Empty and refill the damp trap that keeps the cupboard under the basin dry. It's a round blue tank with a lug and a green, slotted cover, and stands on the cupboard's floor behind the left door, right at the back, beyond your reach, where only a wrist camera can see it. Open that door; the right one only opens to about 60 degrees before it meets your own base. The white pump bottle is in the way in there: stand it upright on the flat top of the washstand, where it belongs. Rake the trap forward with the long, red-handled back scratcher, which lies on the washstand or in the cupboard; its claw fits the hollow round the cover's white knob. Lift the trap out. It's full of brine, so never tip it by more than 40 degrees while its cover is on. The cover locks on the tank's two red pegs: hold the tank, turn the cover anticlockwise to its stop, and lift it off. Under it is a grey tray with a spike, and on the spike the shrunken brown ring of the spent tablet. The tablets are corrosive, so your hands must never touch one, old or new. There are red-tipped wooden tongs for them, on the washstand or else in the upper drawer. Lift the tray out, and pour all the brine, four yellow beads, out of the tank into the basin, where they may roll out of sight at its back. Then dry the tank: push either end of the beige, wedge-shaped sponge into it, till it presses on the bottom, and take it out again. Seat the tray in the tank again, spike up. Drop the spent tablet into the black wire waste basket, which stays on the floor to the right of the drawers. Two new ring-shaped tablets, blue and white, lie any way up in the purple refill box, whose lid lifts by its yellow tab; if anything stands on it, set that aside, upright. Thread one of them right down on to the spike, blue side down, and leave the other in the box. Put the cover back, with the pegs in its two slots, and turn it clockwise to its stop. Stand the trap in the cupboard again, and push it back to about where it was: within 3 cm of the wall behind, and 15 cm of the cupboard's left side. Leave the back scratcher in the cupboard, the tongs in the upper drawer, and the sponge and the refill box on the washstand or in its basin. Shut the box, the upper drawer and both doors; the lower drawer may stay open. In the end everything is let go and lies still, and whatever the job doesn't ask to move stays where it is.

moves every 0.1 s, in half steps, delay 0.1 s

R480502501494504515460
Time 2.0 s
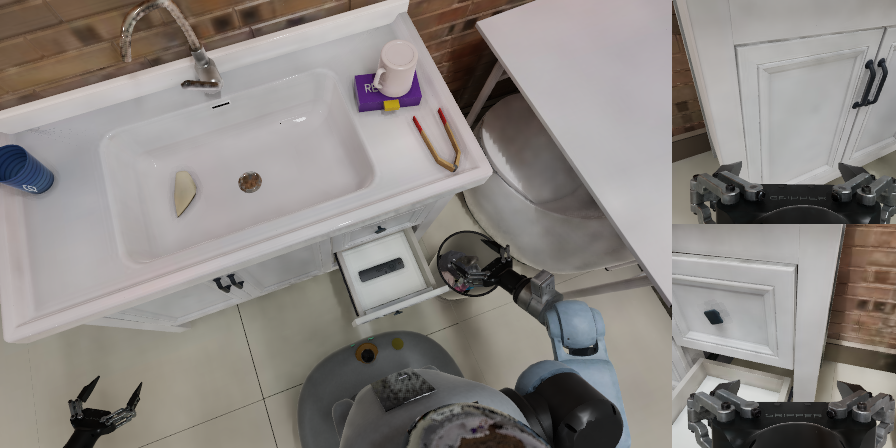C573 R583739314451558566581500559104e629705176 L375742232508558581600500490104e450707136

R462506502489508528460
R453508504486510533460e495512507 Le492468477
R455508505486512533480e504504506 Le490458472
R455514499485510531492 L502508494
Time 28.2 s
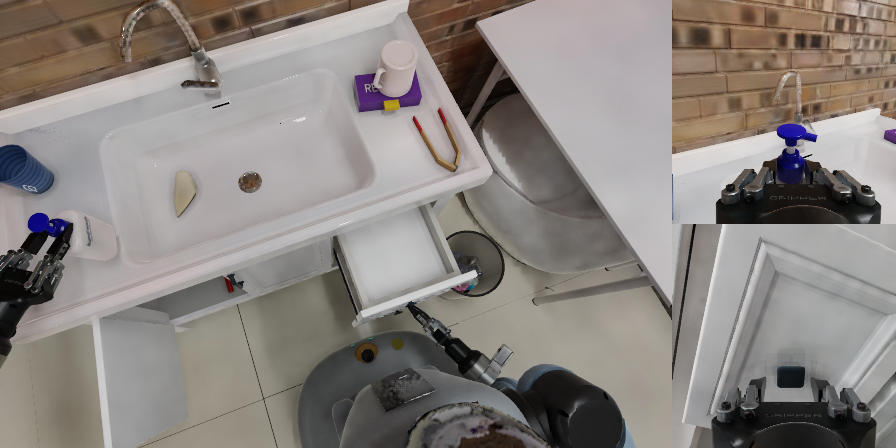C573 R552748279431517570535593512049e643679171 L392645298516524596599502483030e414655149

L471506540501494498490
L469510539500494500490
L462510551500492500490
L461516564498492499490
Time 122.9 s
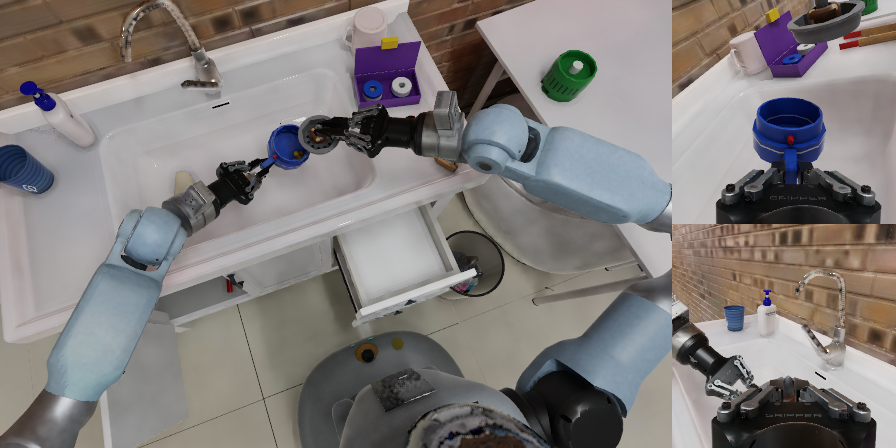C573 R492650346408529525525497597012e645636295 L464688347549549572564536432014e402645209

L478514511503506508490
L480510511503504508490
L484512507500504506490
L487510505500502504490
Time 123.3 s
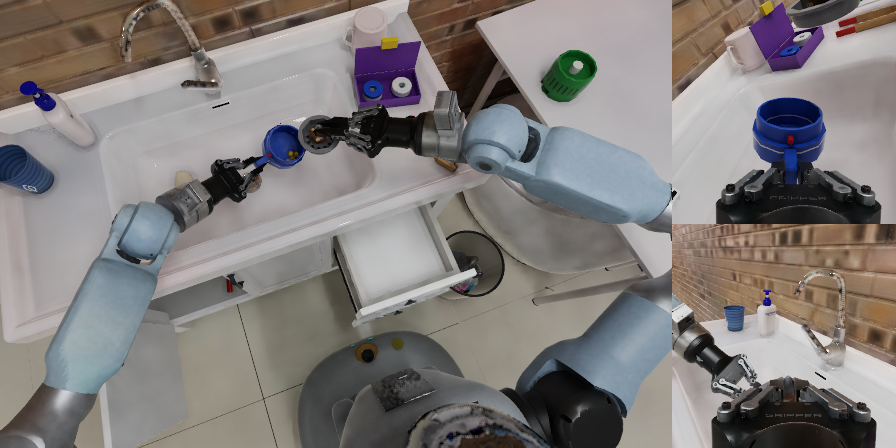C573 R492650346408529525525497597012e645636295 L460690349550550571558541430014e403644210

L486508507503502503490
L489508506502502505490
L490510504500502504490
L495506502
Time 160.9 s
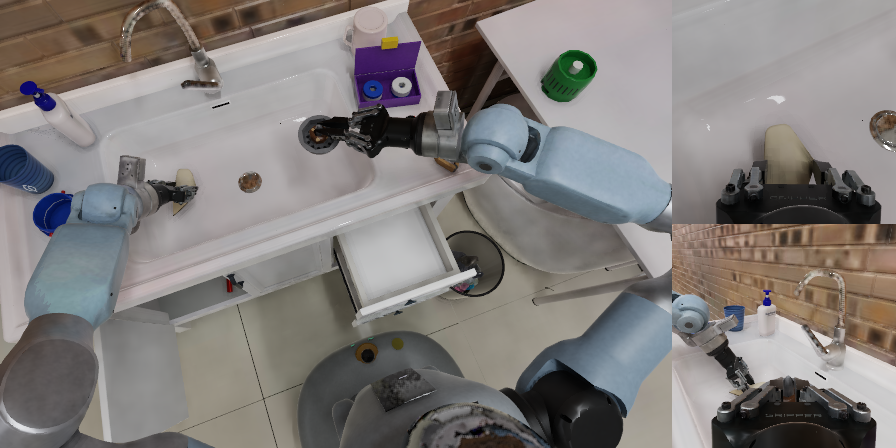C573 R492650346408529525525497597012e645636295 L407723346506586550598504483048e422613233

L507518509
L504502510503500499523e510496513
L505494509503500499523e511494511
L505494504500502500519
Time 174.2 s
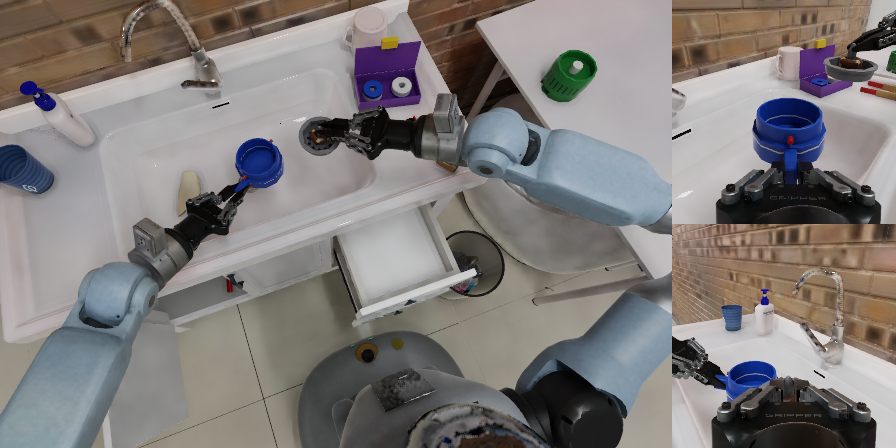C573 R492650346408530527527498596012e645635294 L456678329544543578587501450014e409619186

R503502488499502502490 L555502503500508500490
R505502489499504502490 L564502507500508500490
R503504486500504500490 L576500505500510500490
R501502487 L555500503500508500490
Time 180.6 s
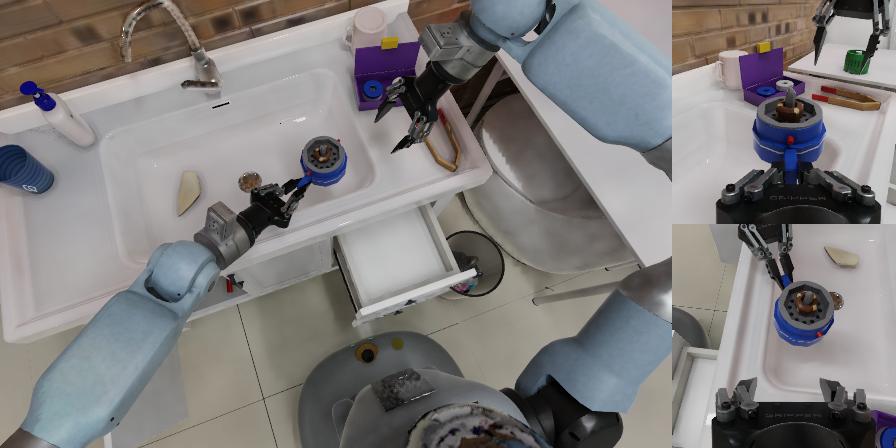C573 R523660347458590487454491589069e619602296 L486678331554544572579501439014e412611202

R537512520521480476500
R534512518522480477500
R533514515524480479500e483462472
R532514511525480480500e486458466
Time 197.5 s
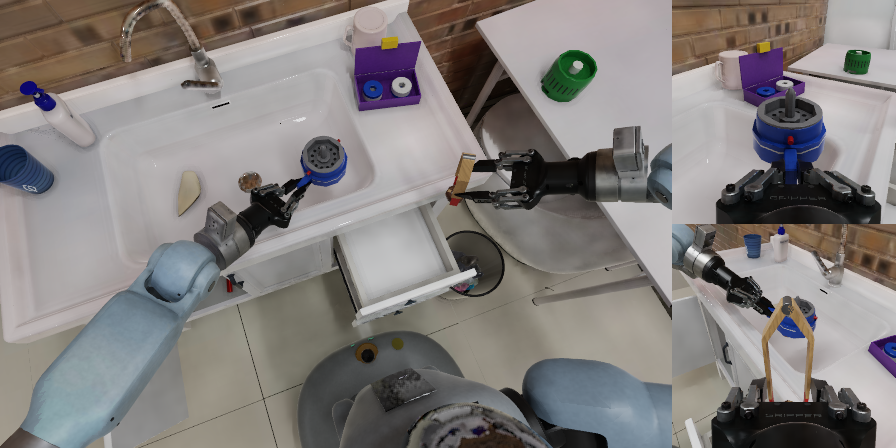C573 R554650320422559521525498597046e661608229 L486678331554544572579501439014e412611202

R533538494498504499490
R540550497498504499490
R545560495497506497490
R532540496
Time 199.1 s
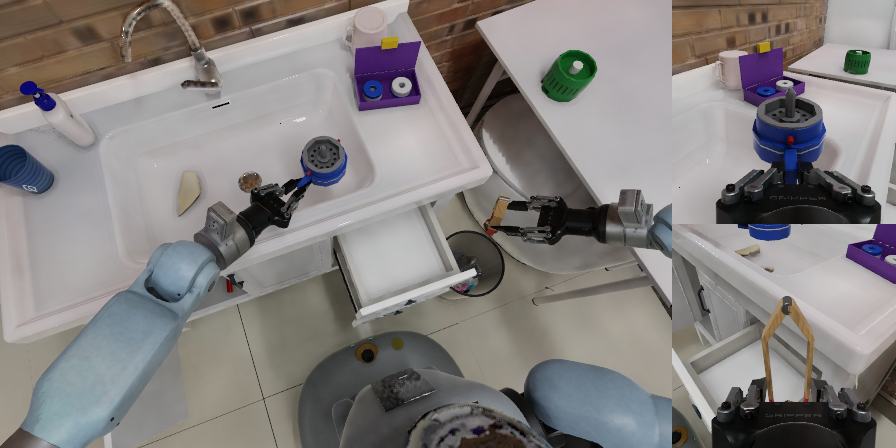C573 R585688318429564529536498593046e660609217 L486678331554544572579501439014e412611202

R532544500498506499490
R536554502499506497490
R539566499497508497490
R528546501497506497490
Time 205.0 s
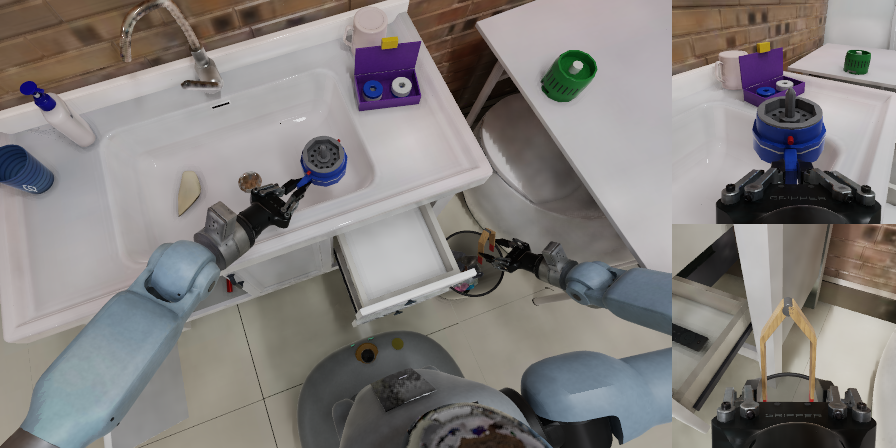C573 R610767324455576548571498570057e668633254 L486678331554544572579501439014e412611202

R474382483502492505500
R476380486503492503500
R476382484503492503500e461406447
R476380484503492503500e453406446
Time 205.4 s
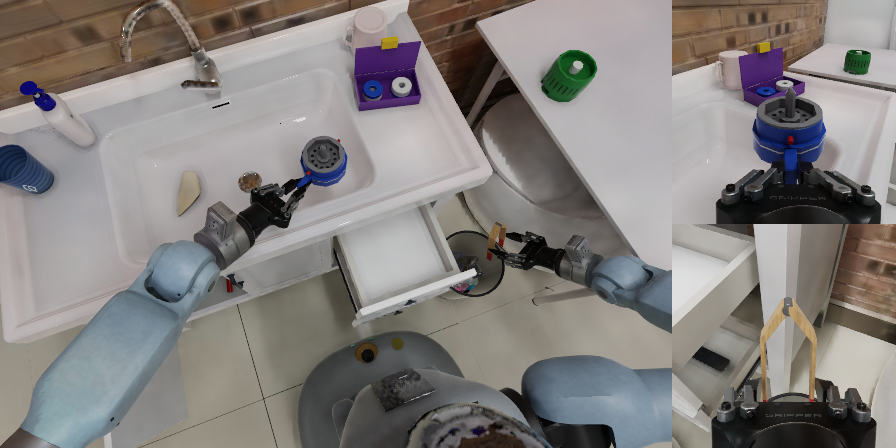C573 R607743321451574546568499574057e664615241 L486678331554544572579501439014e412611202

R480386481502492501500
R479386483504492502500
R478384485504492502500
R479382487502492501500
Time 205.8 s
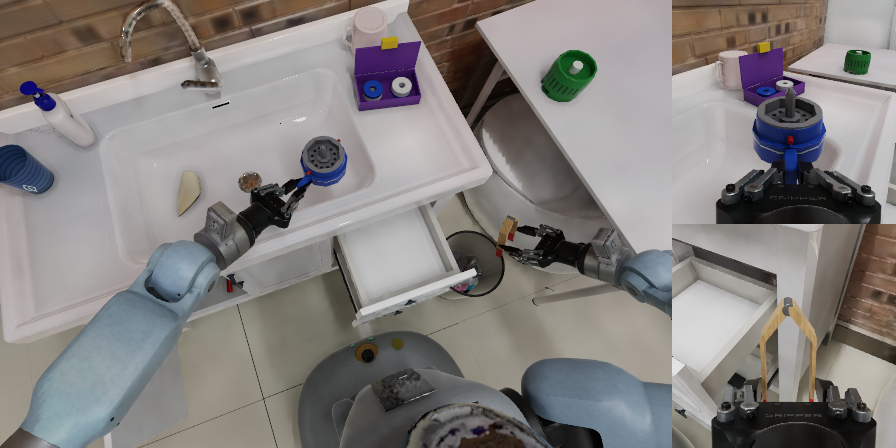C573 R603719317447572545564499577057e654598228 L486678331554544572579501439014e412611202

R478382491504490502500
R471384501504490502500
R468388511502492501500
R460390523503490499500
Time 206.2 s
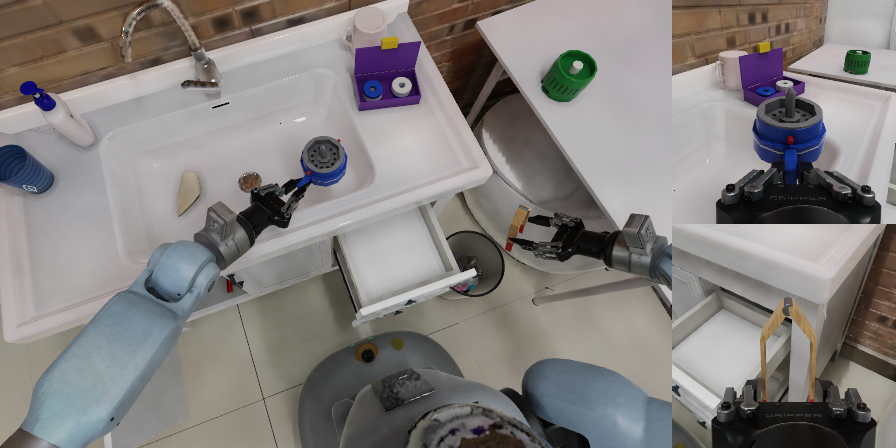C573 R598696316443571542559500581057e644590215 L486678331554544572579501439014e412611202

R460394535503490497500
R455398542502490496500
R453402546502490496500
R452402549502490496500
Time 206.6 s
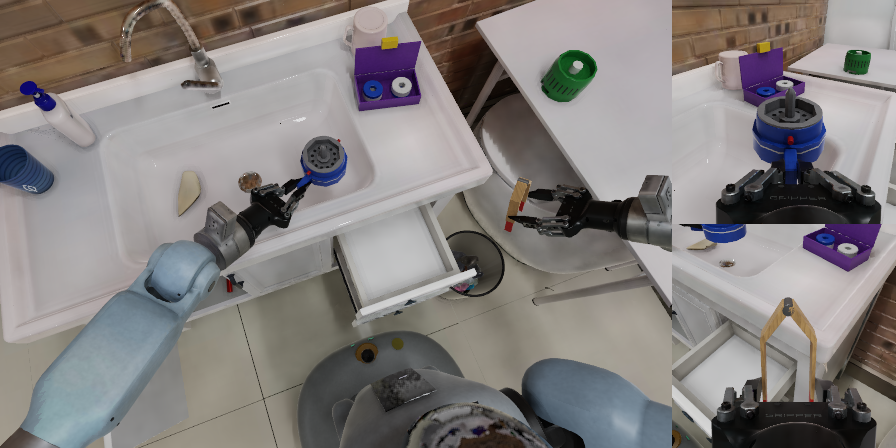C573 R588675322441572538553499584057e638586213 L486678331554544572579501439014e412611202

R451402551502490496500
R446416564503492499500
R441428575504494502500
R447460571504496506500e512500570
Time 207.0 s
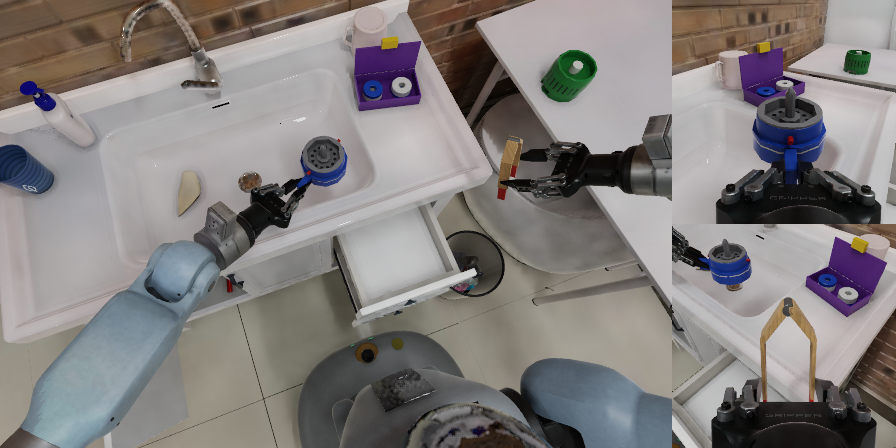C573 R577657333439572534548499588057e636582222 L486678331554544572579501439014e412611202

R456482566506500507500e519510564
R460494561504502506500
R471494540
R474502541502500505500
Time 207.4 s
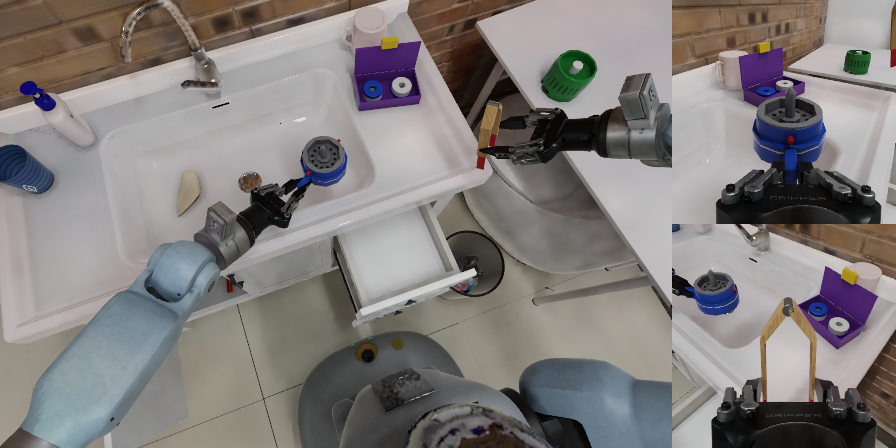C573 R568653346437568536548498588057e638583235 L486678331554544572579501439014e412611202

R469508554505502509500
R464514563505504509500
R474508541502502505500e513518542
R474508541504502506500e517522544
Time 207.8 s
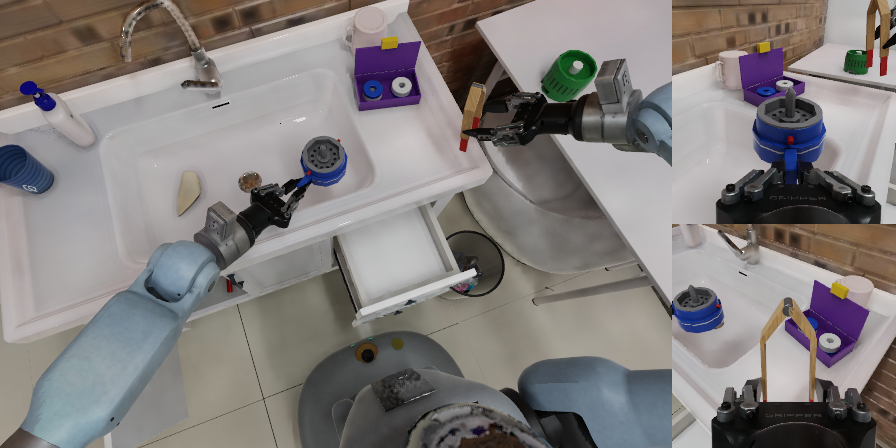C573 R562655356434564539550498587057e638584245 L486678331554544572579501439014e412611202

R468508556506502507500
R461514560505502509500
R474508543504502506500
R474510541502502505500
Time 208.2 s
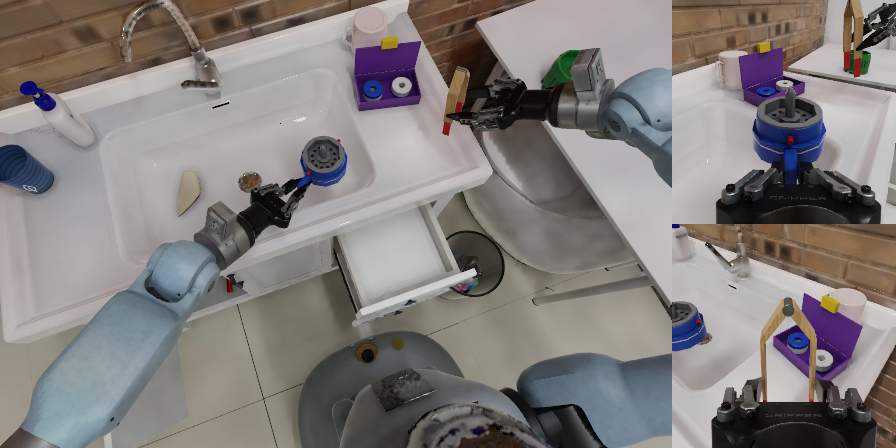C573 R556657366431559542551498586057e640588255 L486678331554544572579501439014e412611202

R468508556505504509500
R464514563505504509500e500530563
R476510542e504524543
R474506543504502506500
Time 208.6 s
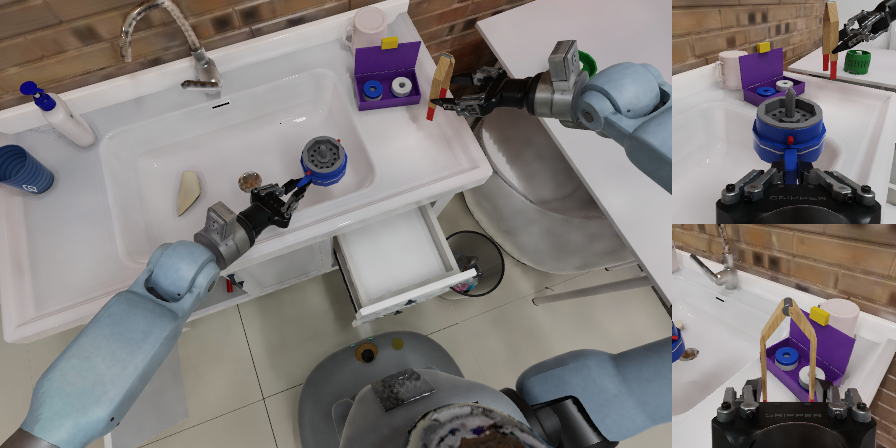C573 R550660376429555545553498585057e639592266 L486678331554544572579501439014e412611202

R467508555506502507500
R466516557503502508500
R477510545504502506500
R480506537505502504500
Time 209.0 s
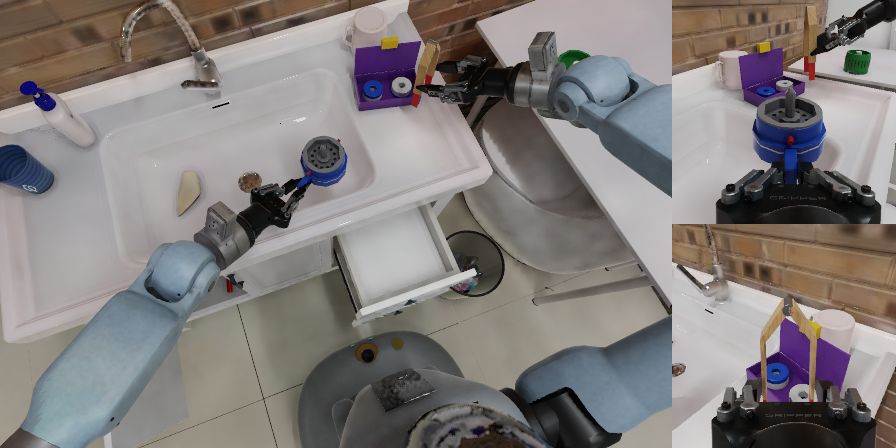C573 R544662385427550548554499584057e636595275 L486678331554544572579501439014e412611202

R479504535503502503500
R480506533503502503500e492518529
R486504529e499518523
R489502521501502503500
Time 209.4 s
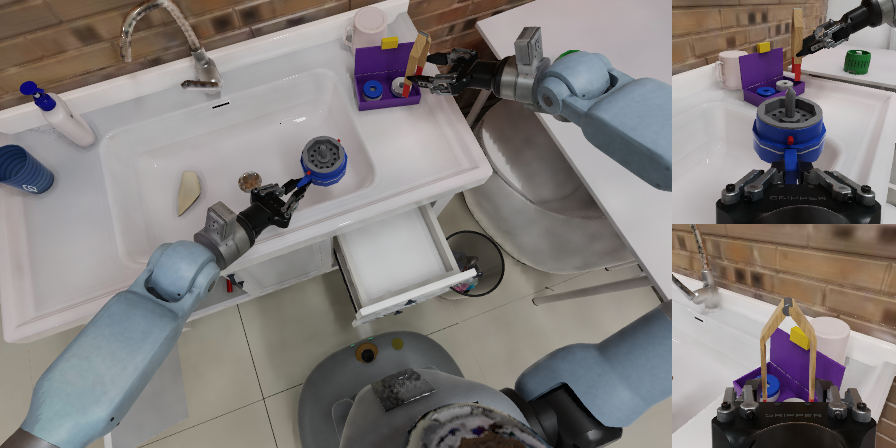C573 R540663392427547550555498583057e633598281 L486678331554544572579501439014e412611202

R491500518
R492500514501500503500
R493500512
R493500512501500503500
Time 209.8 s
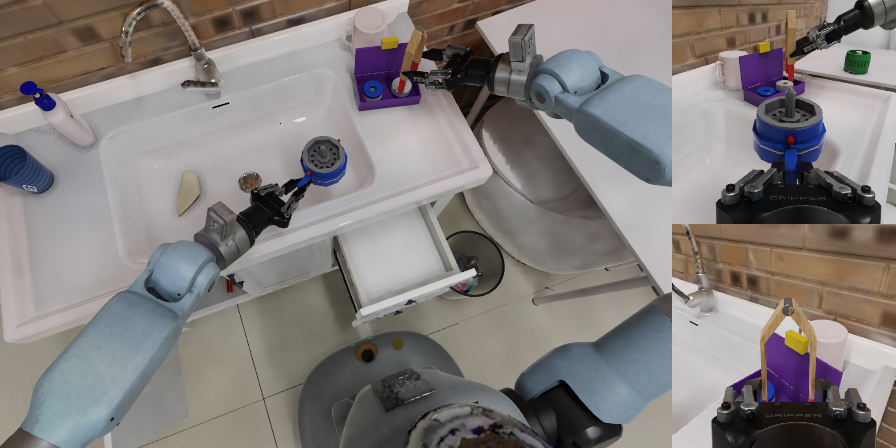C573 R538664395426545550556499583057e632599284 L486678331554544572579501439014e412611202

R493498512
R494500510502502501500
R495498507
R495498502
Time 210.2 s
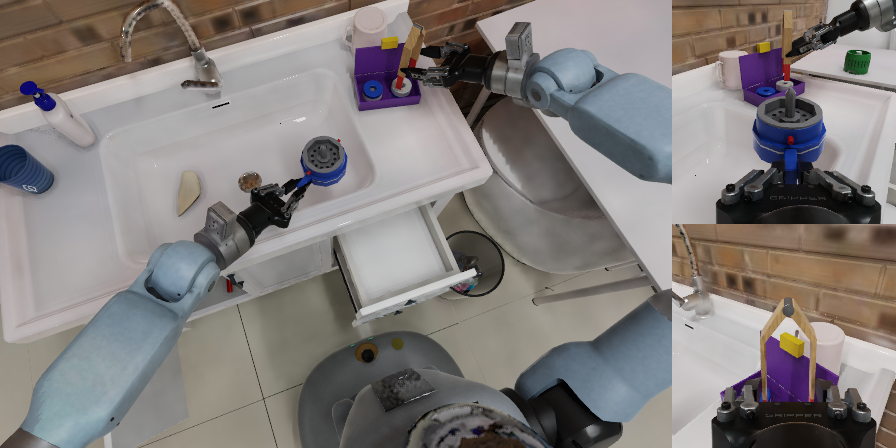C573 R537664397427544551557499582057e631600285 L486678331554544572579501439014e412611202

hold
hold
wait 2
R499512497
R500524496
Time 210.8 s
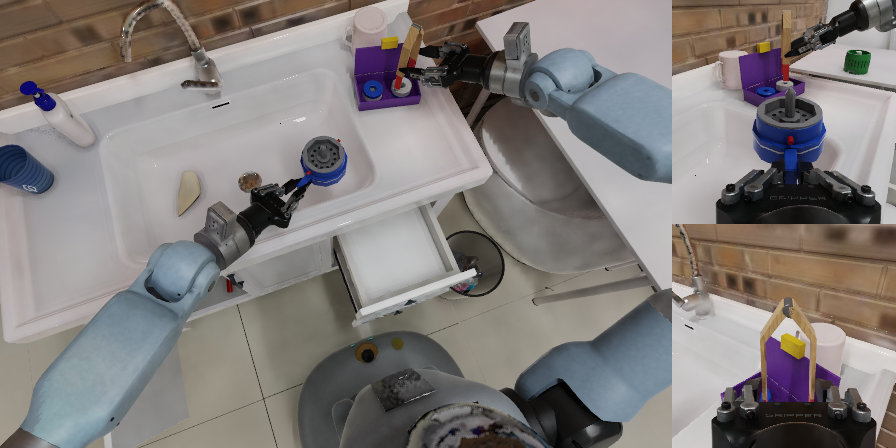C573 R536664397426544552557499582057e631600286 L486678331554544572579501439014e412611202

R499534493
R502536496
R502534496
R503534497
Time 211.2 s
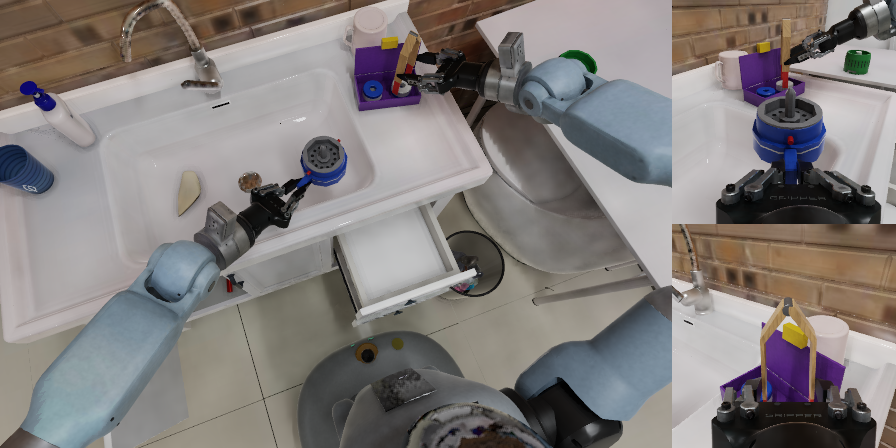C573 R536669397426544552557499582057e631602287 L486678331554544572579501439014e412611202

R502522496500500500460
R503512499500500500460e507510503
R501506498500498500460
R501506498498500499460
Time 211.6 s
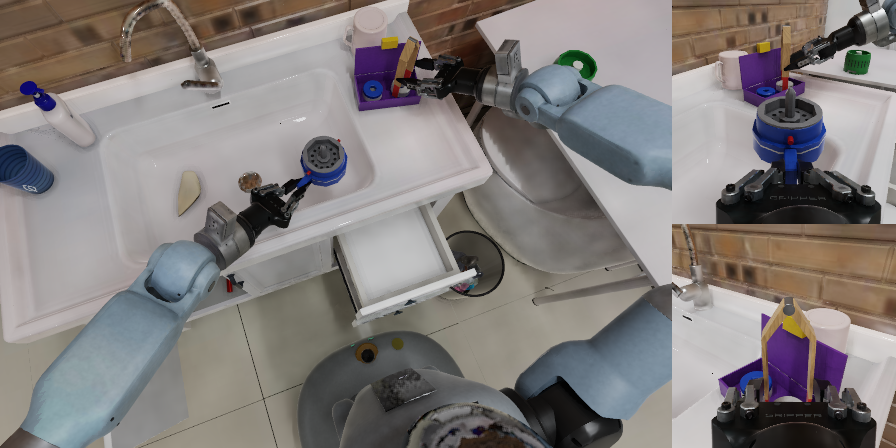C573 R536672397426543552557498582052e631603288 L486678331554544572579501439014e412611202

R503506499498500499460
R503506499
R503506499
R503490499
R503474497
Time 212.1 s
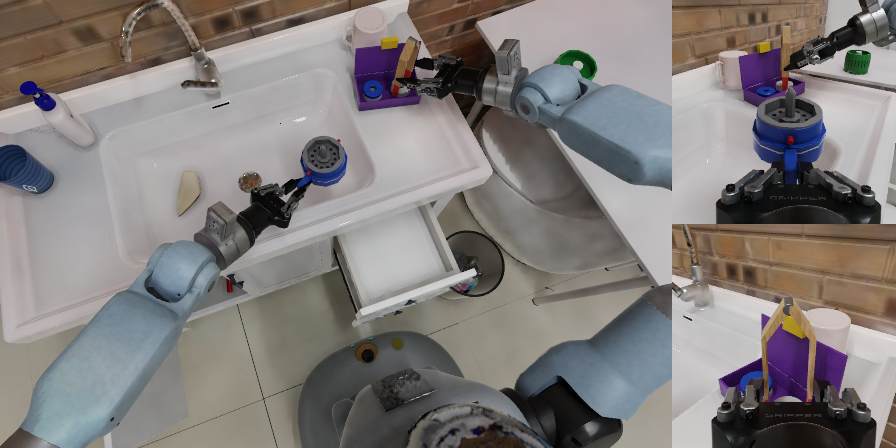C573 R536672397426544551556499583052e632603288 L486678331554544572579501439014e412611202

R501458498
R499452502
R499454502
R499454502
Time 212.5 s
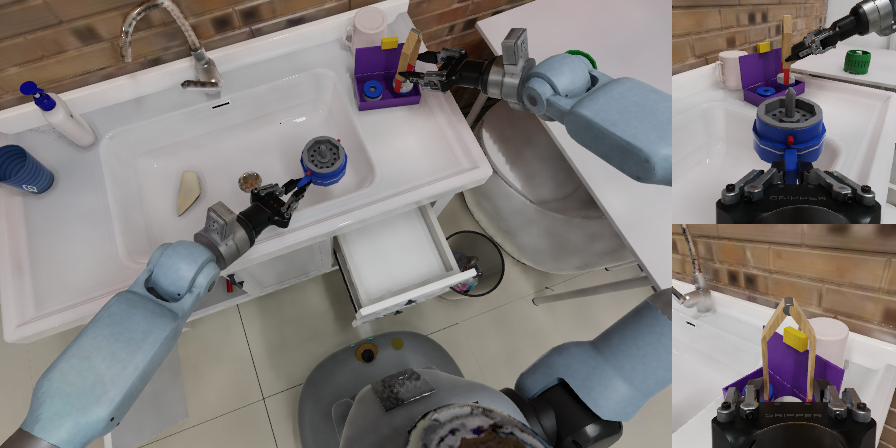C573 R537666396426544551557499582052e632601286 L486678331554544572579501439014e412611202

R499468502
R499484502e508504497
R500496500e509506499
hold
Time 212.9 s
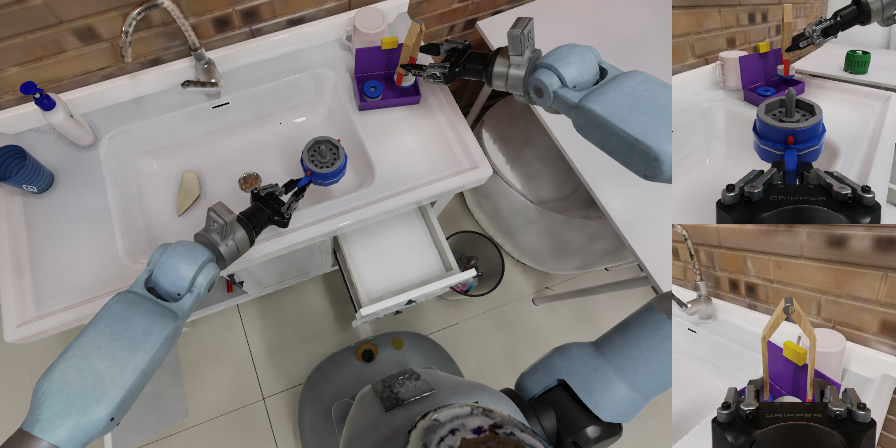C573 R536661396426544551556499583052e633600284 L486678331554544572579501439014e412611202

hold
hold
R486484477500498500490
R471472454500494500490
R461464441502492501490
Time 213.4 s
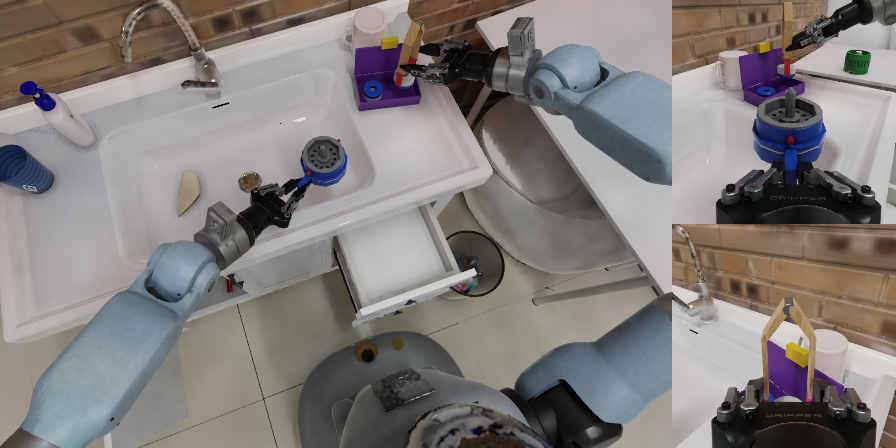C573 R535659394426544551556499583052e634600283 L486678331554544572579501439014e412611202

R463468442500494500490
R462466439500492500490
R461466441500492500490
R461466441500494500490e516496476
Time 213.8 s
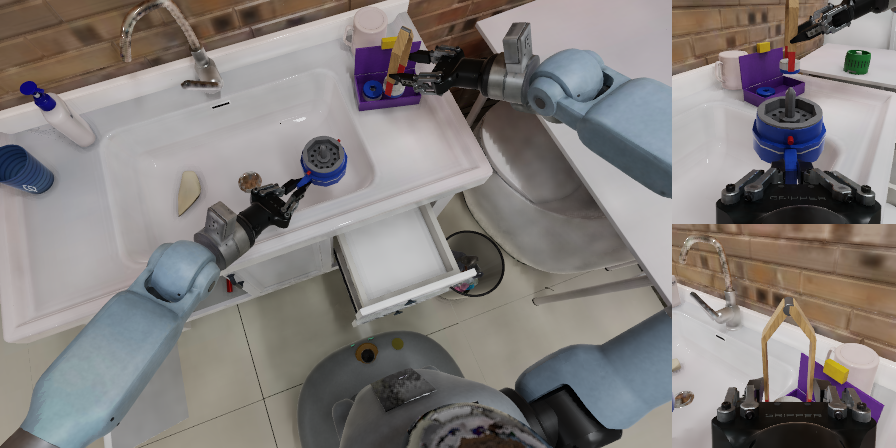C573 R528653383424544547552499585052e636597277 L486678331554544572579501439014e412611202

R460466438500492500490e518498477
R462464439502492501490
R464466440502492501490
R462466439500492500490
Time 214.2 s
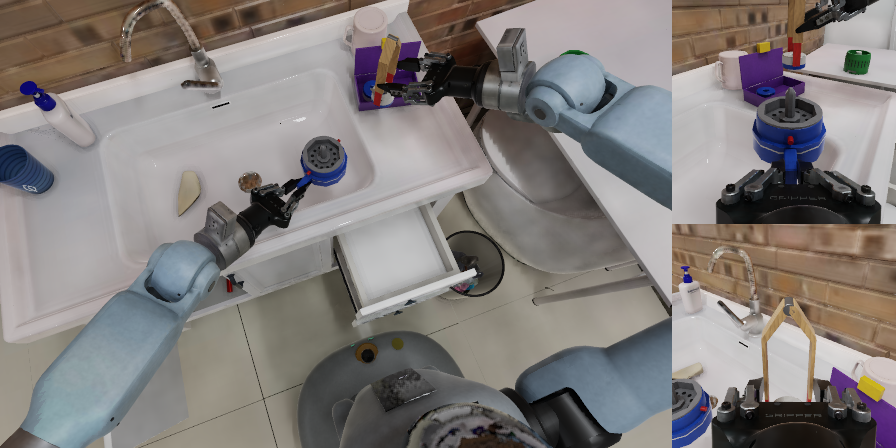C573 R521646372422544544548498588052e638595273 L486678331554544572579501439014e412611202

R463466442500494500490
R461468441500494500490
R458472438500492500490e505496487
R460472440500492500490e505498489
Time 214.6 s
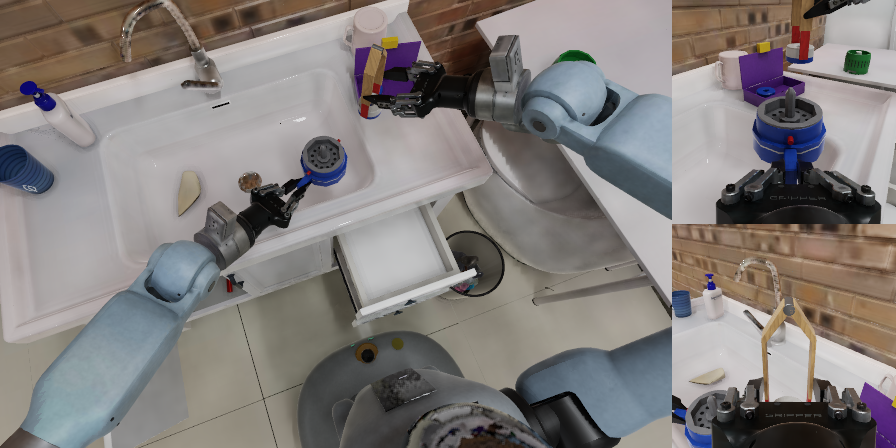C573 R514640360420544540544499590052e638593269 L486678331554544572579501439014e412611202

R452480444
R446490448
R448498448
R469498466
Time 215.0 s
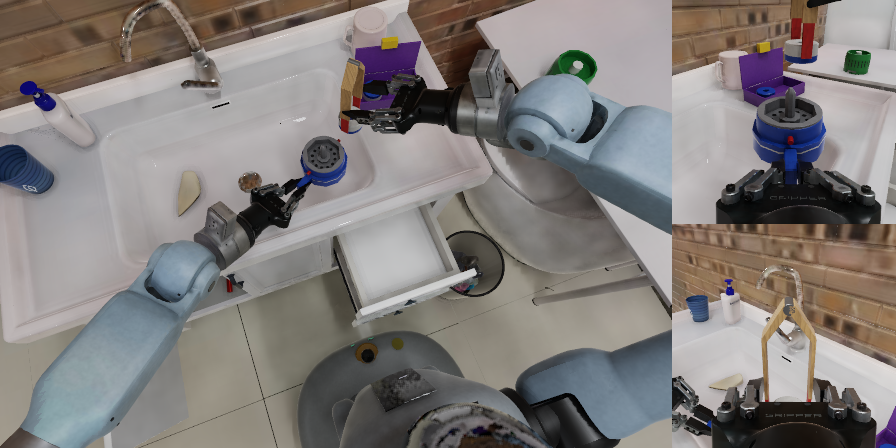C573 R505636350419544539543499590052e636591267 L486678331554544572579501439014e412611202

R474502474e493498506
R472502478e492498510
R469506475
R475506481
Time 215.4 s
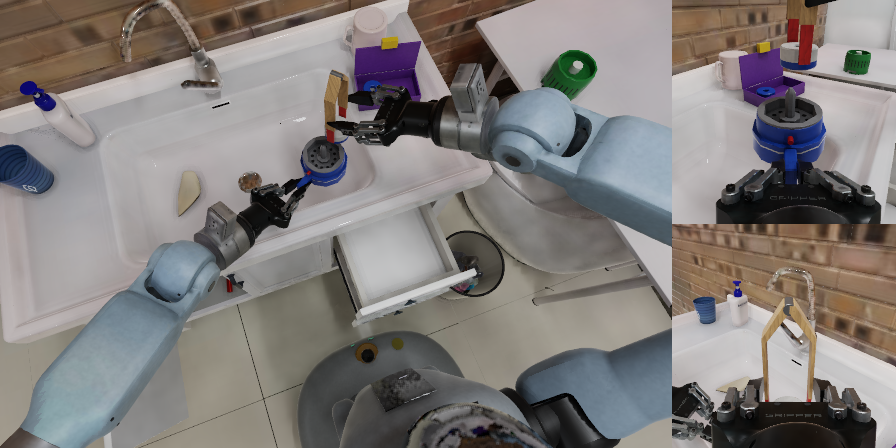C573 R499636345419544539542499591052e634589268 L486678331554544572579501439014e412611202

R481506484
R486504488
R487504488
R489502491
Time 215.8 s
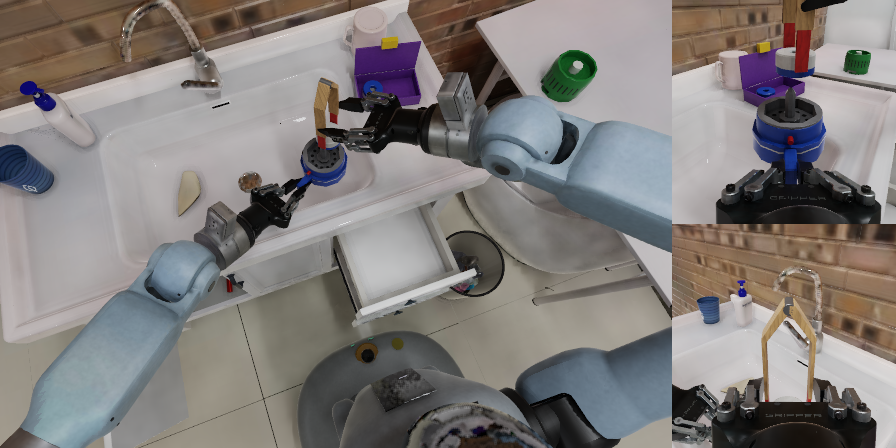C573 R495637343419544538542499591052e632588268 L486678331554544572579501439014e412611202

R489502491
R489502491
R489504489
R494502493
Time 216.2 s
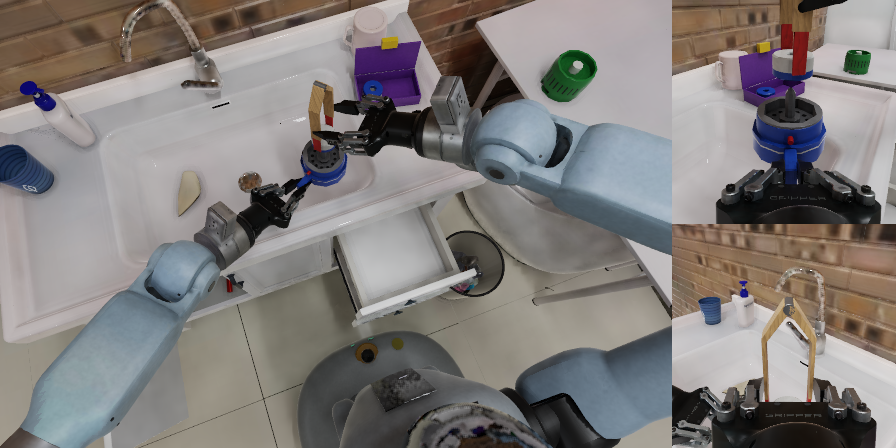C573 R493637341419544538542499591052e631587268 L486678331554544572579501439014e412611202

R497502497
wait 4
R500506500
R500510500
R502514501500498500490
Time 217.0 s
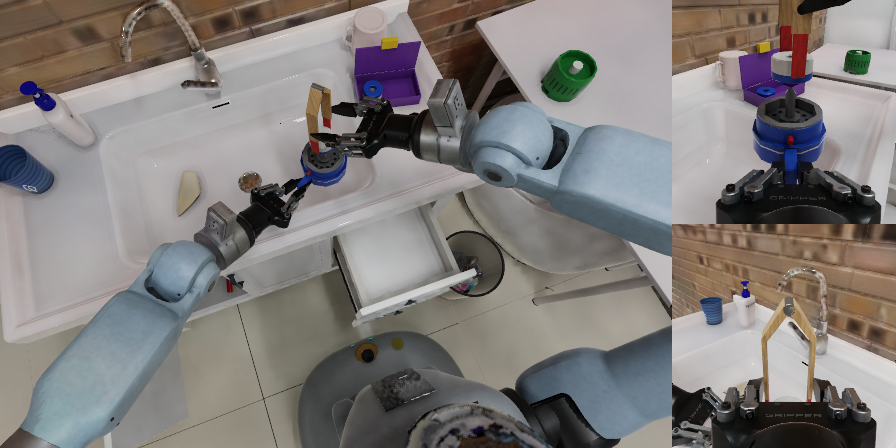C573 R493637341418544538542499591052e630587269 L486678331554544572579501439014e412611202

R503514503
R503516503
R502514501
R504516502
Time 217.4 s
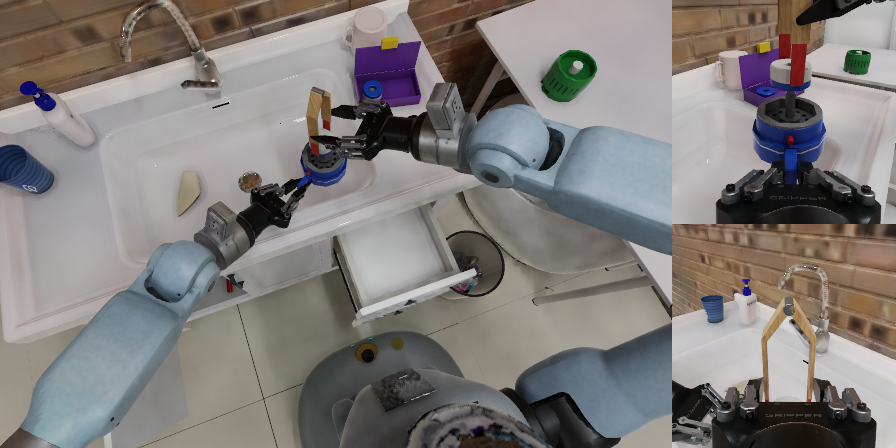C573 R493639341418543537541499591052e630588270 L486678331554544572579501439014e412611202

R504516502
R502516501
R502514501
R504514502
